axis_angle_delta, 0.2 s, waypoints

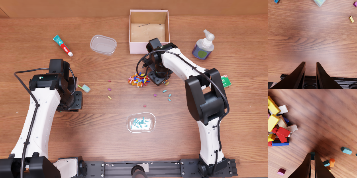R 384 -92 13, -4 -2 -100, 63 -78 -1, 5. L 230 260 140, -1 -1 -100, 4 -100 1, 19. Camera 24 31 909, 34 0 -94, -2 -100 0

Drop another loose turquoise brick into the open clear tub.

right position: 0.2 0.2 1.3; rotation: 0.36 -0.93 -0.02 1.3; gripper: 0.2
left position: 0.0 0.0 0.0; rotation: 0.01 -0.94 -0.35 0.1; gripper: 2.0
